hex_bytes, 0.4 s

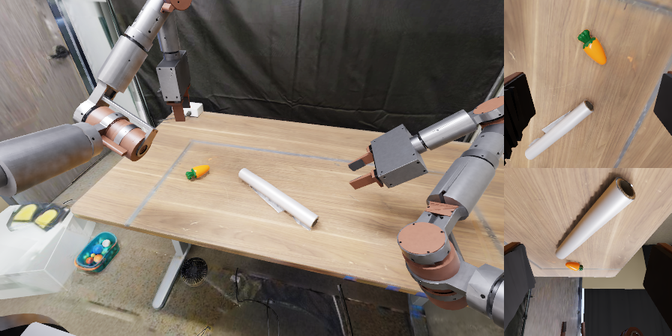R 272 416 466, -65 74 17, -25 0 -97, 64. L -203 327 648, 0 100 0, -2 0 100, 72. Base. Head 14 40. Camera 592, 0 65 76, 100 0 0

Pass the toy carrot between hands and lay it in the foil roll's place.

8008008008008008002108008008008008008000008EA7A7800800800
